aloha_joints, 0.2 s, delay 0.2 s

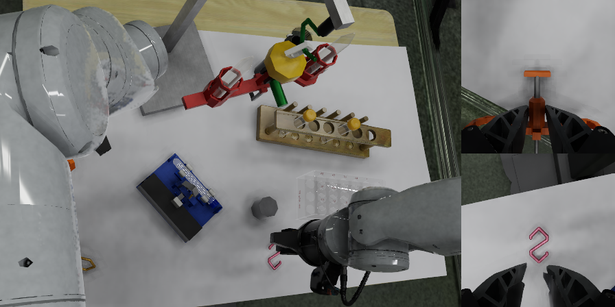R joints 4 -42 -72 -119 -34 8 30, 199 -256 55, 0 0 -100, 20 98 0, 24. L joints 3 -89 62 -65 -112 44 -2, 407 120 39, -5 19 -98, -84 -54 -6, 16. Camera 149 203 924, 22 -38 -90, -10 -93 37
[0.049, -1.557, 1.088, -1.128, -1.948, 0.771, -0.039, 0.20, 0.075, -0.728, -1.250, -2.080, -0.588, 0.140, 0.531, 0.30]

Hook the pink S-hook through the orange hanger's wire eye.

[-0.004, -1.549, 1.154, -1.182, -1.970, 0.722, -0.062, 0.00, 0.075, -0.728, -1.250, -2.080, -0.588, 0.140, 0.531, 0.31]
